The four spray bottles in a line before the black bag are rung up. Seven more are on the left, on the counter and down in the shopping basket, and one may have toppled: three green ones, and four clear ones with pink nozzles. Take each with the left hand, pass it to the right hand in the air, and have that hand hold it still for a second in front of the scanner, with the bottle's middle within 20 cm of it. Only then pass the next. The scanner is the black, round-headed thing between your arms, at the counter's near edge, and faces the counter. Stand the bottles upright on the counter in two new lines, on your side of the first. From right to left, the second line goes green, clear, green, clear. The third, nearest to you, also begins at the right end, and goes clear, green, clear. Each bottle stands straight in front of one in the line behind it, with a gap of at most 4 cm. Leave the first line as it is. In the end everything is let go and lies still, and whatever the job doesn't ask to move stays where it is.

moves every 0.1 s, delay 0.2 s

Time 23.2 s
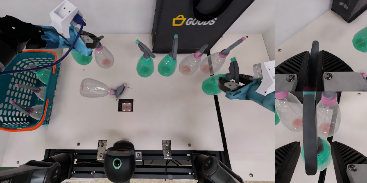C574 R584611298483571568597501523049 L457599334548571552574500432012

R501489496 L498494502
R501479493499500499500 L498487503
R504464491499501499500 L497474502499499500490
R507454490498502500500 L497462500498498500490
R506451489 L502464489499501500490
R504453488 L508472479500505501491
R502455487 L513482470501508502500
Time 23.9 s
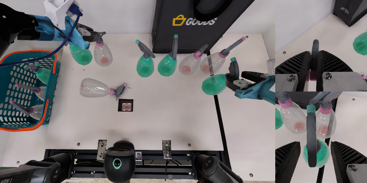C574 R585600297484571568598500522049 L457591337547571553575501433006

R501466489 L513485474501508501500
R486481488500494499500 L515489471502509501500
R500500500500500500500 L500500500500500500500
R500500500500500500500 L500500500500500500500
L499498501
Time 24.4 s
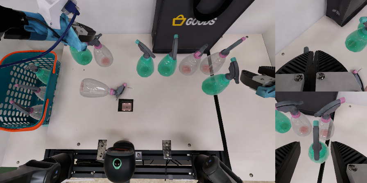C574 R585586294483571568597501523049 L459586330549571551570503429000

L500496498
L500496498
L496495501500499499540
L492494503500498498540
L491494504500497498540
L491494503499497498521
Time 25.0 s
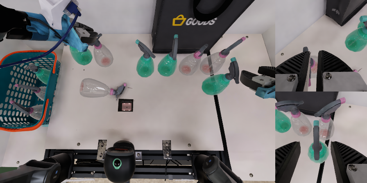C574 R585586294483571568597500523049 L459587331549571551570503429021

L493494502499498498508
L494494501498498497500
L494495501498498497500
L496496499498499497500
L499496498
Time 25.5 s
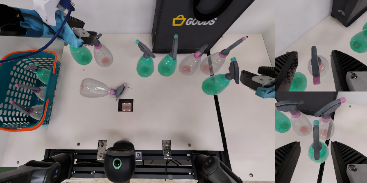C574 R585586294483571568597501523049 L455586333547571553573503432052

L501496497
L502496496
L502496496
L502496496
L501496497
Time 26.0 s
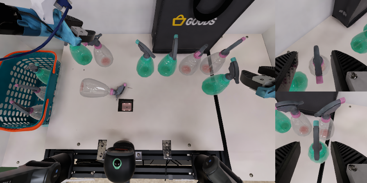C574 R585586294483571568597501523049 L454586334547571553574501432052

L500496498
L500497499
L500497499
L500498499
L500498499
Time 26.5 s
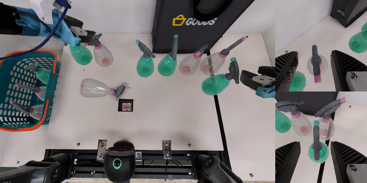C574 R585586294483571568597501523049 L454586333548571552573499432052

L500498500
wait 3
R500500500500500500510 L502512503
R500500500500500500510 L504525505
R500500500500500500505 L504534508500500501500
L503537510
L504534509
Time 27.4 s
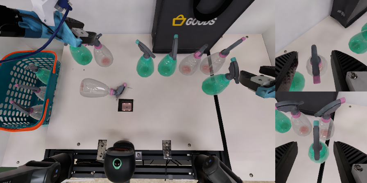C574 R585586294483571568597501523058 L455588334549570552574499433052

L505529507
R491500497500497499500 L504520505
R481501495501493498500 L503514504
R469502491501489497500 L502510502
R460503487502486496500 L502509502
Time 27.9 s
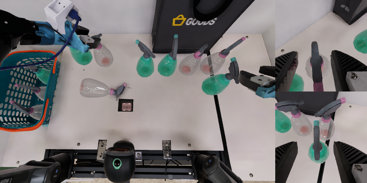C574 R584586294483571568597501524059 L455597336548570552574499433052

R455503485502484496500 L502510501500501502460
R453503484502483496500 L502510501500501502460
R467502489502488497500 L501508501499501502463
R467502488502488497500 L500505501499501501482
R464503487503486497500 L500504500499500501489
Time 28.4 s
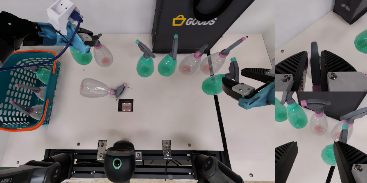C574 R569586290473571565591496542059 L456598336548570553574500433016

R471503489502489498500 L500503500499500501489
R470503488502488498500 L497492503499499500489
R466503487503486497500 L494479507499498500490
R463503486503485497500 L498468499499500500490
R466503486504486498500 L503458488501502500490
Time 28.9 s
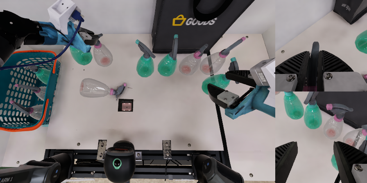C574 R557587286465570562583493556059 L456598337548571552574500433012

R472503488503488498500 L506455481502504501490
R475503490504489498500 L512465471503507501490
R475503491504490498500 L519476463505511501490
R476503491504490498500 L522486458505513501490
R483502494504493498500 L518491467504511501490
